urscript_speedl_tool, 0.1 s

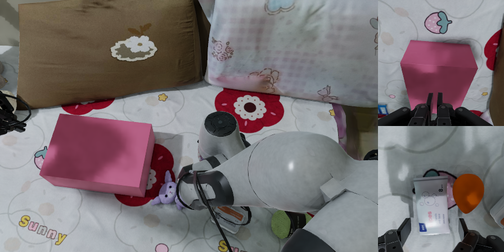R 67 967 329, 1 100 0, 12 0 -99, 74. L -439 756 392, 55 84 1, 4 -3 100, 10. Camera 990, 0 89 46, 100 0 0

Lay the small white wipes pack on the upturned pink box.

speedl(in_tool([-0.002, -0.005, -0.004, 0.00, 0.00, 0.00]), a=5) # right
rq_move(45) # right
speedl(in_tool([0.000, 0.000, 0.000, 0.00, 0.00, 0.00]), a=5) # left
rq_move(226) # left
